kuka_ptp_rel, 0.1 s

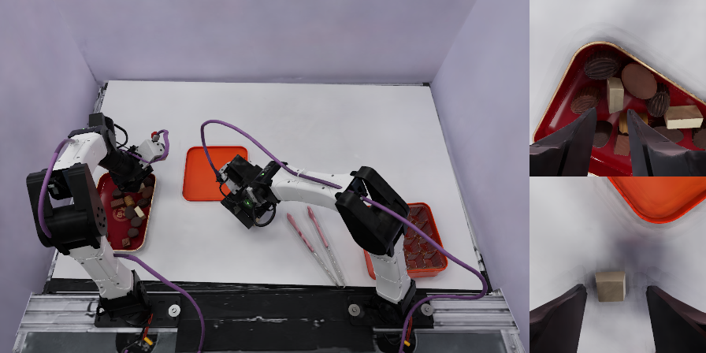R joints 53 114 79 -33 1 3, 252 30 24, 24 28 -93, 77 -64 1, 54. L joints 13 103 70 -49 19 71, 337 361 48, 21 -27 -94, -86 -51 -4, 28. Camera -186 -1 951, 52 0 -86, -1 -100 0

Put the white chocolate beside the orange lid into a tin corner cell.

R: PTP_REL {A1 -0.04, A2 -0.03, A3 -0.18, A4 0.19, A5 -0.06, A6 0.02}
R: GRIP(54.8)
L: GRIP(26.7)
